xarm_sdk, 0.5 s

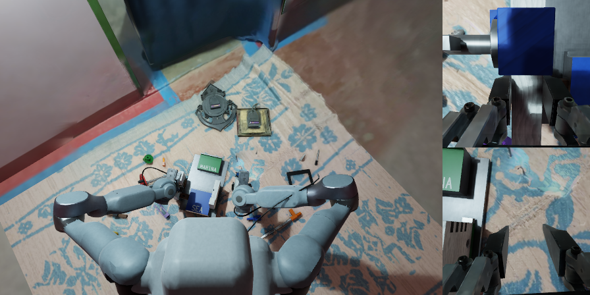R 368 -115 170, 39 -3 -92, -8 -100 0, 36. L 369 206 106, 26 -3 -96, -23 -97 -3, 25. Camera 48 -24 1555, 35 0 -94, 0 -100 0
right.set_servo_cartesian([368.5, -115.2, 169.6, -179.8, -22.9, -4.7])
right.set_gripper_position(301)
left.set_servo_cartesian([369.3, 206.0, 106.0, -178.1, -15.1, -13.8])
left.set_gripper_position(211)

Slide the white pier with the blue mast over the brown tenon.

right.set_servo_cartesian([368.6, -115.4, 169.6, -179.8, -22.9, -4.8])
right.set_gripper_position(304)
left.set_servo_cartesian([360.5, 175.8, 106.5, -179.9, -14.8, -13.6])
left.set_gripper_position(0)
